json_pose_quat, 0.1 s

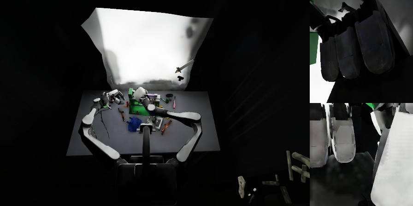R 520 40 198, 21 21 -96, -79 -54 -29, 48, tips 38 111 70, 42 36 77, 26 76 4, 40 74 -8, 53 73 -26. L 549 210 105, -10 -98 -18, 97 -5 -24, 27, tips 37 -100 70, 36 -47 72, 20 -73 12, 33 -72 -2, 47 -71 -16. Camera -172 -18 1301, 51 -3 -86, -1 -100 2
{"right": {"position": [0.520, 0.040, 0.198], "rotation": [0.143, -0.877, 0.456, -0.043], "gripper": 0.048, "thumb": [0.038, 0.111, 0.070], "index": [0.042, 0.036, 0.077], "middle": [0.026, 0.076, 0.004], "ring": [0.040, 0.074, -0.008], "little": [0.053, 0.073, -0.026]}, "left": {"position": [0.549, 0.210, 0.105], "rotation": [0.369, 0.504, 0.581, -0.522], "gripper": 0.027, "thumb": [0.037, -0.100, 0.070], "index": [0.036, -0.047, 0.072], "middle": [0.020, -0.073, 0.012], "ring": [0.033, -0.072, -0.002], "little": [0.047, -0.071, -0.016]}}

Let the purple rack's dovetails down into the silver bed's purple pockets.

{"right": {"position": [0.536, 0.019, 0.205], "rotation": [0.116, -0.907, 0.396, -0.088], "gripper": 0.038, "thumb": [0.039, 0.108, 0.070], "index": [0.042, 0.039, 0.076]}, "left": {"position": [0.549, 0.211, 0.105], "rotation": [0.369, 0.503, 0.581, -0.522], "gripper": 0.034}}
